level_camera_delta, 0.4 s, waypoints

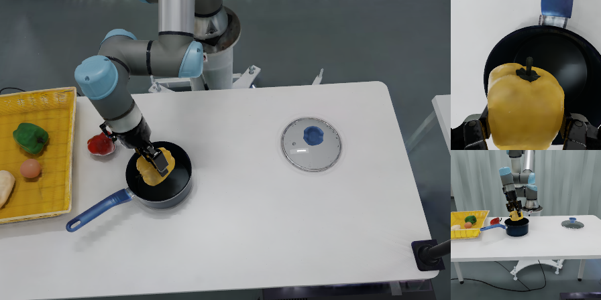R -190 868 385, 23 95 -22, -68 31 66, 65. Camera 992, -2 90 44, 100 2 0

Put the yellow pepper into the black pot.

R510540491500500500459
